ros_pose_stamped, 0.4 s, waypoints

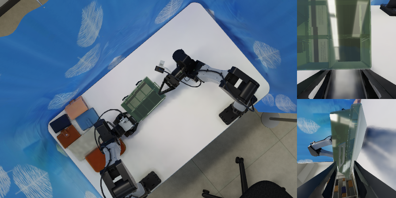R 303 -62 125, -7 99 -13, 9 -13 -99, 40. L 297 117 13, 6 -85 -52, -100 -7 1, 66. Camera 273 27 1459, 3 -2 -100, -64 -76 -1
right_pose: {position: {x: 0.3032, y: -0.0622, z: 0.1245}, orientation: {x: -0.751, y: -0.057, z: -0.002, w: 0.658}}
right_gripper: {position: 0.0401}
left_pose: {position: {x: 0.2970, y: 0.1166, z: 0.0128}, orientation: {x: 0.639, y: -0.592, z: 0.359, w: 0.336}}
left_gripper: {position: 0.0661}

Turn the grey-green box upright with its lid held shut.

right_pose: {position: {x: 0.2999, y: -0.0620, z: 0.1305}, orientation: {x: -0.756, y: -0.031, z: 0.022, w: 0.653}}
right_gripper: {position: 0.0367}
left_pose: {position: {x: 0.3023, y: 0.1295, z: 0.0159}, orientation: {x: 0.642, y: -0.584, z: 0.362, w: 0.339}}
left_gripper: {position: 0.0657}
